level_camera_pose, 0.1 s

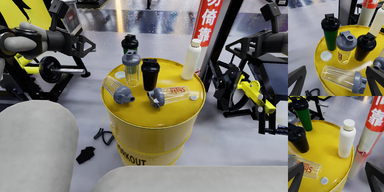R 337 235 495, -48 41 77, 85 0 53, 89. L -215 232 494, 48 41 77, 85 0 -53, 89. Base. Camera 545, 0 71 70, 100 -1 0
R584559374452541577585500553089 L446558374548541577585500447089 B500500500

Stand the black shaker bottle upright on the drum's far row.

B510502500
